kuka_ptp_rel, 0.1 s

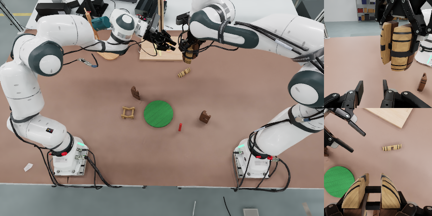R joints 42 -2 -2 -109 1 110 11, 426 -158 366, 3 5 -100, 49 -87 -3, 83. L joints -18 27 -25 -97 -69 132 106, 496 -72 331, -17 -89 -42, -98 17 4, 38. Camera -281 -27 1123, 44 2 -90, 2 -100 -1

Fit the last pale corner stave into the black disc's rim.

R: PTP_REL {A1 0.01, A2 -0.27, A3 0.18, A4 -0.32, A5 -0.08, A6 0.05, A7 3.77}
R: GRIP(43.8)
L: PTP_REL {A1 -2.18, A2 0.25, A3 1.65, A4 1.00, A5 4.55, A6 0.70, A7 -5.17}
